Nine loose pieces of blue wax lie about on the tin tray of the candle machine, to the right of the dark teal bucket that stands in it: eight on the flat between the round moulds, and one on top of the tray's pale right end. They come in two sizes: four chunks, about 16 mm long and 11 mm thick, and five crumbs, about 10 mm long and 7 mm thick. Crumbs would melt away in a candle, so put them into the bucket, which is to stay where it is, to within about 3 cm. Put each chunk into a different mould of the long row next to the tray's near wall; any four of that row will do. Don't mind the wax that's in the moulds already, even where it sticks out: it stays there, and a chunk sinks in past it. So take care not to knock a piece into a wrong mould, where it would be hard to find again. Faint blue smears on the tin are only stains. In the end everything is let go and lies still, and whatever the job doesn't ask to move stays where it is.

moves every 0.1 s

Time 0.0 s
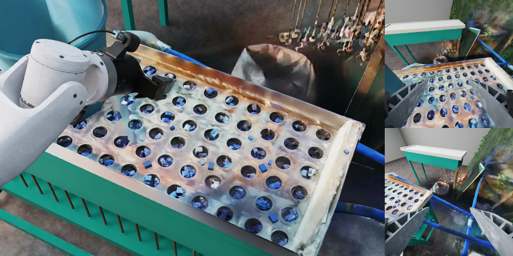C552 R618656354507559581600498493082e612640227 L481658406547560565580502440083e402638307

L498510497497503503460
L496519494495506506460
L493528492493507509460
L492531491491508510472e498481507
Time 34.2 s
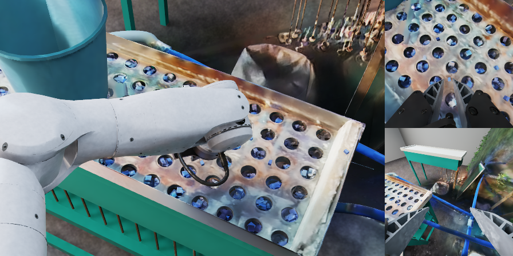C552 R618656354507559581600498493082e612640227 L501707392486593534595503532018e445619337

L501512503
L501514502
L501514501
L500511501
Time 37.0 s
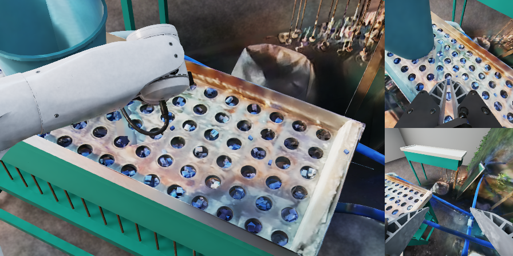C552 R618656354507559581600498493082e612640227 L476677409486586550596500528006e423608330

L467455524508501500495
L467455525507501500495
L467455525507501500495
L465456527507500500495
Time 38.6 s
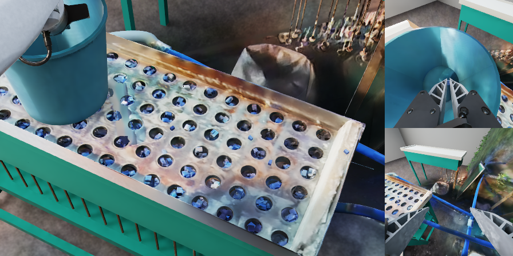C552 R618656354507559581600498493082e612640227 L428661440486578561597498524006e416606326

L478531509496500502495
L482529508496500501495
L484526506496500501495
L488520505497500501495
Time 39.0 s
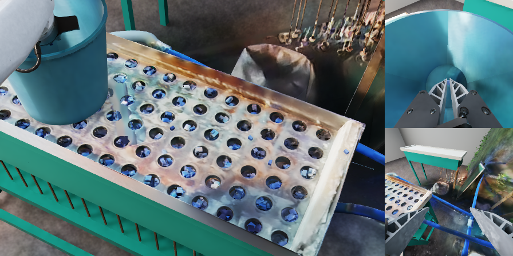C552 R618656354507559581600498493082e612640227 L421671443486581557597500523006e421609329

L493512502
L495510502498500501495
L495511502
L495512502498500501495
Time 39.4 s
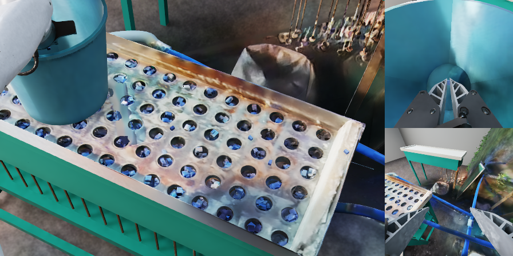C552 R618656354507559581600498493082e612640227 L419674444486582555597501523006e424611331

L495510501
L496508502
L496508501498500500495
L496508501
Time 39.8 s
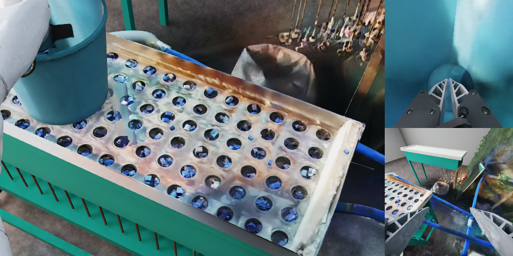C552 R618656354507559581600498493082e612640227 L417678444486583554597501523006e428613332

L497508502
L498506500
L500503499499500501514
L500501500499500501513e505501502
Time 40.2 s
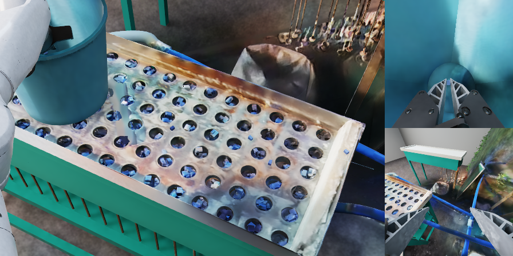C552 R618656354507559581600498493082e612640227 L416679445486583553597502524012e430614333

L500501500499500501510
L501502499
L501502499
hold
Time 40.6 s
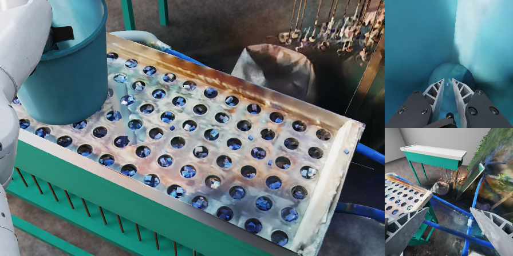C552 R618656354507559581600498493082e612640227 L416679445485584552597503523017e431615334

hold
hold
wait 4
L506490499502503500500
L512479499504505500500
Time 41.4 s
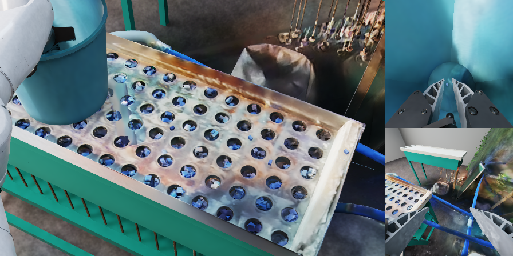C552 R618656354507559581600498493082e612640227 L418678444486583554598503521017e428613332

L520462497507508499500
L527453495508510499500
L533451492507511500500
L535453490506512501500
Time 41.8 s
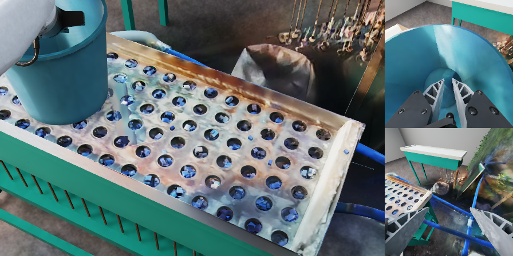C552 R618656354507559581600498493082e612640227 L429662442493578562600503507017e416605326

L537459487504512501500
L536464485503511501500
L534473485502509501500
L531480486501508501500
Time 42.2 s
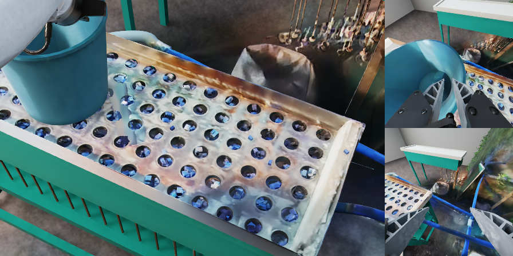C552 R618656354507559581600498493082e612640227 L442650437500576565600505495017e413602323

L530491486500508501500
L530496485499508501500
L528505484498507501500
L527510486498507501500
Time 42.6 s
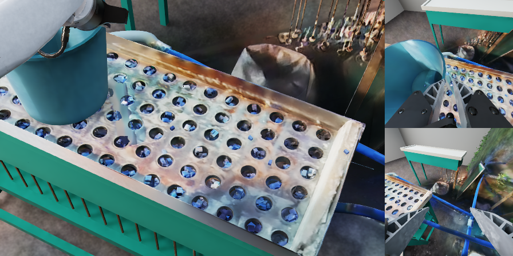C552 R618656354507559581600498493082e612640227 L454649432506577563598506484017e412601323

L525518487498508501500
L523525487497509502500
L519529488496509502500e505499503
L518530490496508502500e507498504
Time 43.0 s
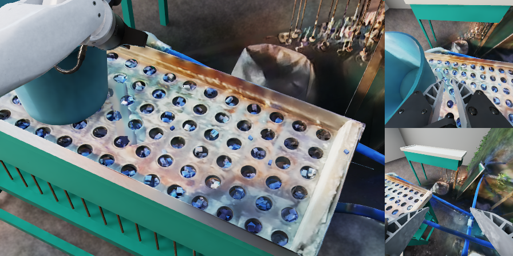C552 R618656354507559581600498493082e612640227 L464660426512581558595507470017e414602324

L515529492496508502500
L515529492496509502500
L511533493496508502500
L511533493495508502500
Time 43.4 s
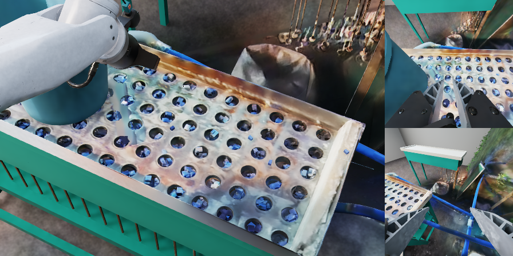C552 R618656354507559581600498493082e612640227 L469670424517583553591507460017e416603326

L511534493495508501500
L511533494495508501500
L510534494495508502500
L510533494495509502500
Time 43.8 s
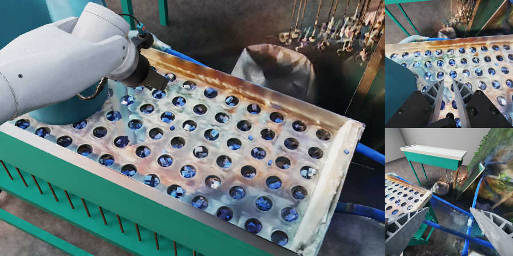C552 R618656354507559581600498493082e612640227 L475685421522588543585504447017e422606329

L511533494496509501500
L510533495496509501500
L510531494496508501500
L509526495497507501500
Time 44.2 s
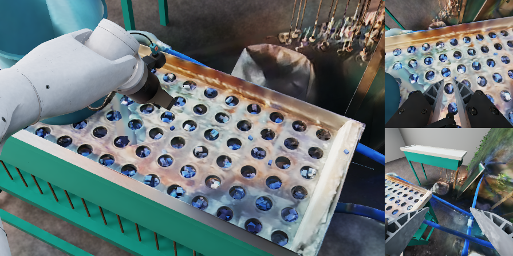C552 R618656354507559581600498493082e612640227 L480697419527590535577501436017e428610333

L508521496498506501500
L504512498
L503509498500502500500
L504509498500503500500
